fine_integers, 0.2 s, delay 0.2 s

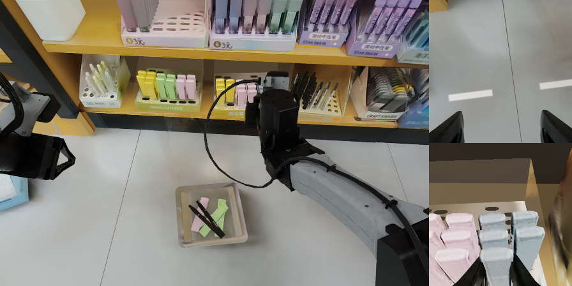R 514 -111 199, 95 5 -31, 5 -100 0, 21. L 274 289 275, 40 -5 -91, -11 -99 1, 59. Camera 74 -18 678, 53 4 -85, 7 -100 0
51353,-11146,19868,-25228,-656,-18254,2061,27359,28932,27481,30423,-1636,6444,5933

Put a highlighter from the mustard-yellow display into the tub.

51402,-11265,23052,-25672,-622,-17835,1046,27345,28913,27468,30418,-1639,6430,6002
